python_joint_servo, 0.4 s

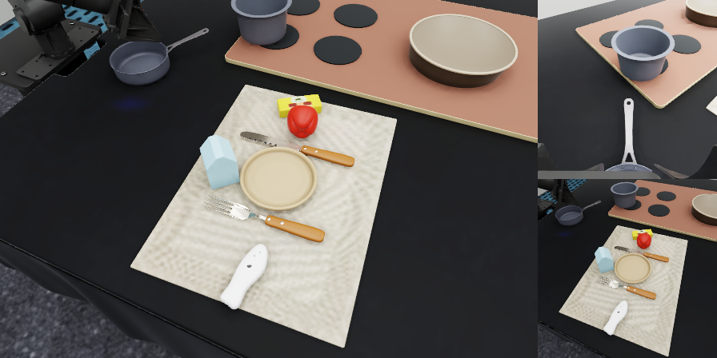R joints -17 63 32 -28 -54 -54, 248 46 77, 52 69 -50, 79 -61 0, 52. Camera 731 -447 468, -25 52 -82, 92 40 -2
arm.servo_j([-0.300, 1.104, 0.563, -0.496, -0.949, -0.934])
arm.gripper.move(0.052)

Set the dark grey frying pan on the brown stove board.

arm.servo_j([-0.138, 1.193, 0.477, -0.134, -0.845, -0.709])
